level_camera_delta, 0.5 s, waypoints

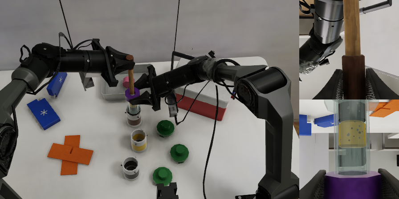R -50 761 569, -89 45 -8, 9 0 -100, 46. L -60 605 566, 85 39 36, -38 -1 92, 20. Camera 919, 0 81 59, 100 0 0

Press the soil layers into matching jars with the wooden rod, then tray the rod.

R499498500501499500454 L500515500500500500480
